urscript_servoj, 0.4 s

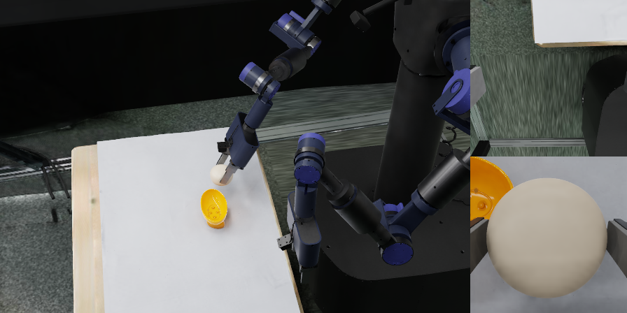R joints 136 -97 -123 -63 2 84 51, 531 9 91, 47 7 -88, -1 -100 -8, 71. L joints 59 82 -92 -108 -13 140 -19, 412 478 224, -1 0 -100, -1 -100 0, 90. Camera 740 1512 1598, -12 -71 -69, -99 16 0
servoj([2.3815, -1.7004, -2.1554, -1.1064, 0.0435, 1.4607, 0.8892]) # right
rq_move(54) # right
servoj([1.0214, 1.4238, -1.6144, -1.8906, -0.2267, 2.4456, -0.3270]) # left
rq_move(1) # left

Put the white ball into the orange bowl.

servoj([2.5599, -1.7361, -2.3864, -0.9284, 0.2475, 1.2888, 0.8695]) # right
rq_move(71) # right
